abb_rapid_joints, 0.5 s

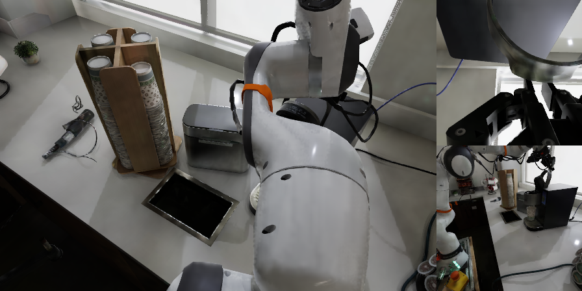R joints -24 23 35 -70 -27 127 23, 811 1 446, 62 -11 -78, 16 99 -1, 17. Camera 139 -6 866, 61 27 -75, 41 -91 0
MoveAbsJ [-23.8,23.2,34.7,-69.7,-27.3,127.0,22.6], vmax, fine, tool0;
g_MoveTo 17.1;

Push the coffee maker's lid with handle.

MoveAbsJ [-31.4,2.7,36.3,-94.0,-13.0,134.4,18.1], vmax, fine, tool0;
g_MoveTo 17.9;
